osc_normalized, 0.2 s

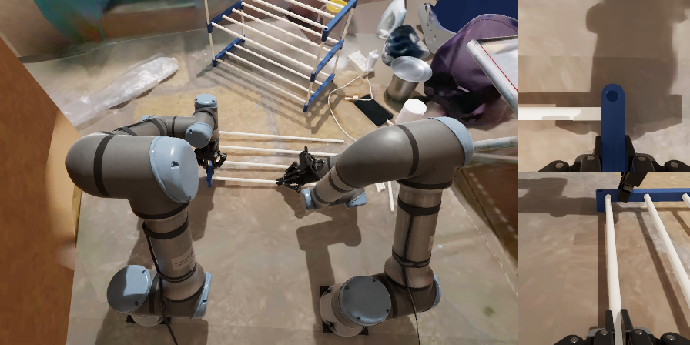R 450 -98 31, 0 82 -57, 100 0 0, 10. L 483 182 39, -26 5 -96, 1 100 5, 21. Camera -118 -30 1004, 53 2 -85, 5 -100 1

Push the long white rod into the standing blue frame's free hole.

[-0.003, 0.001, 0.000, 0.000, 0.000, 0.000, 1.00, 0.000, 0.000, 0.000, 0.000, 0.000, 0.000, 0.99]
